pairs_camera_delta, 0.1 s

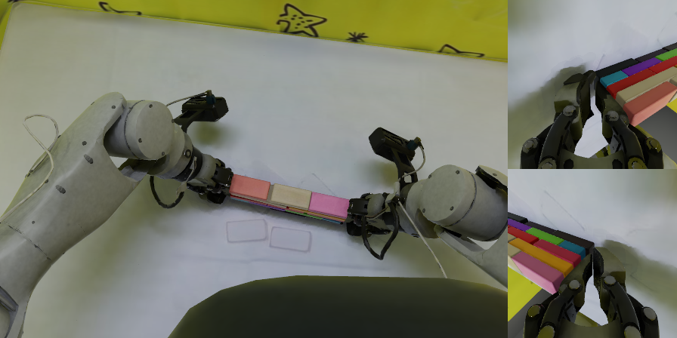R 152 76 1013, -49 12 86, 84 32 43, 0. L -41 31 1026, 50 34 80, 84 5 -54, 0. Camera 1014, 0 -26 -97

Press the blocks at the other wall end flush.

R: position x=-3 y=-1 z=+0 rotation rx=+0.1 ry=-0.1 rz=-0.1 | L: position x=+4 y=+2 z=+0 rotation rx=-0.1 ry=+0.1 rz=+0.1
